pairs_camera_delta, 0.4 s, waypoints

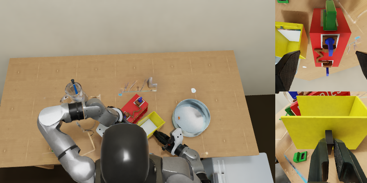R 84 185 983, -74 -47 49, 67 -39 63, 9. L -66 109 929, 23 13 96, -72 -64 26, 81. Camera 1046, 1 -39 -92

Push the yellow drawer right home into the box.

R: position x=+10 y=-5 z=+14 rotation rx=+12.8 ry=+16.0 rz=-19.1 grip=-9 | L: position x=-6 y=+2 z=+8 rotation rx=-1.0 ry=-1.4 rz=-0.5 grip=+1
